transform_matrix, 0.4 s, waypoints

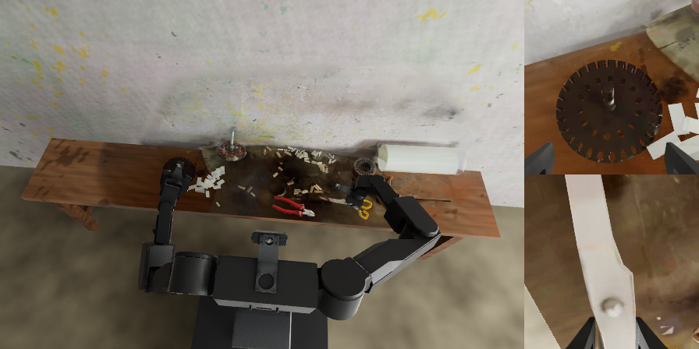R 451 -354 64, 0 4 -100, 96 -28 -1, 25. L 467 409 163, 79 15 -59, -6 -94 -33, 70. Camera -168 5 1327, 50 3 -87, 8 -100 1
right matrix: 0.281 0.960 0.002 0.451 0.959 -0.281 0.041 -0.354 0.040 -0.010 -0.999 0.064; gripper: 0.025
left matrix: 0.607 -0.063 0.793 0.467 -0.296 -0.943 0.151 0.409 0.738 -0.326 -0.591 0.163; gripper: 0.070

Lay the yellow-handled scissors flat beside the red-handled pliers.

right matrix: 0.141 0.990 0.010 0.434 0.989 -0.141 0.053 -0.365 0.054 0.002 -0.999 0.048; gripper: 0.000
left matrix: 0.605 -0.063 0.794 0.467 -0.296 -0.943 0.151 0.409 0.739 -0.327 -0.589 0.163
